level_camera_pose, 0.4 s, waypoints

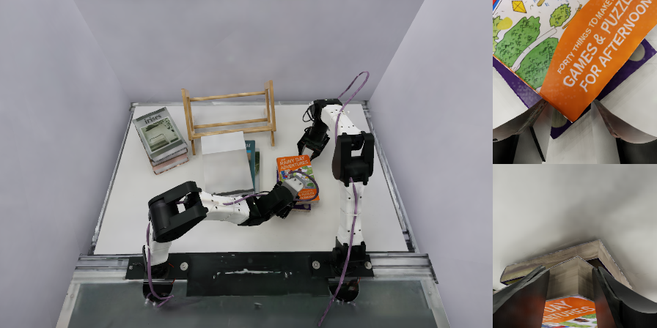R 241 905 589, -5 100 -4, 84 2 -55, 36. L 139 903 391, 57 58 58, 71 0 -70, 36. Camera 956, 0 85 52, 100 0 0
R560726397495600496584502445036 L535726348557558558571500430036

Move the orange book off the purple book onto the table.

R577723377488597477576495436036 L552711348568543559566498425036
